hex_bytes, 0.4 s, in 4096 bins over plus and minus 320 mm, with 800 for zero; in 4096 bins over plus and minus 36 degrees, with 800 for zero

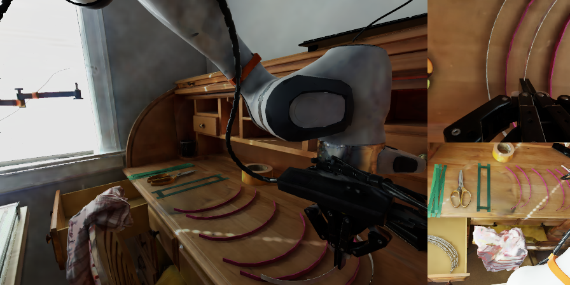R 208 285 317, 2 100 1, -58 1 81, 1. Camera 316, -1 20 98, 100 4 0

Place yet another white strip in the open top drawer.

8198DB6C2800800800FFF
